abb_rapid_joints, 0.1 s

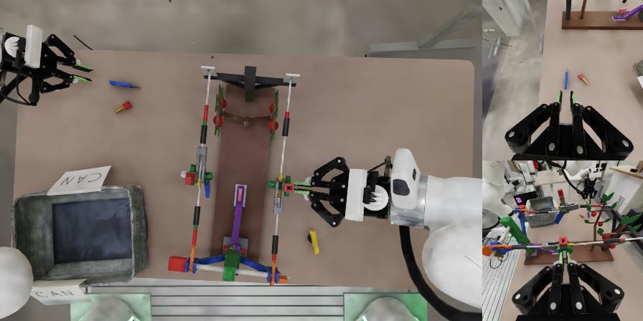R joints 74 -33 -50 -149 55 147 -104, 415 -109 206, 9 86 -50, 100 -9 3, 10. L joints 0 43 20 -74 -53 89 128, 686 386 75, -11 -69 -71, -99 13 3, 22. Camera 455 -8 852, 2 2 -100, -1 -100 -2
T_ROB_R: MoveAbsJ [73.6,-32.9,-49.6,-148.9,55.0,146.7,-103.7], vmax, fine, tool0;
T_ROB_R: g_MoveTo 9.9;
T_ROB_L: MoveAbsJ [0.0,42.8,19.6,-73.7,-52.5,89.5,127.6], vmax, fine, tool0;
T_ROB_L: g_MoveTo 22.2;

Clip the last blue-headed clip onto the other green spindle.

T_ROB_R: g_MoveTo 0.2;
T_ROB_L: MoveAbsJ [0.5,44.3,19.2,-72.2,-52.5,89.0,128.9], vmax, fine, tool0;
T_ROB_L: g_MoveTo 22.6;
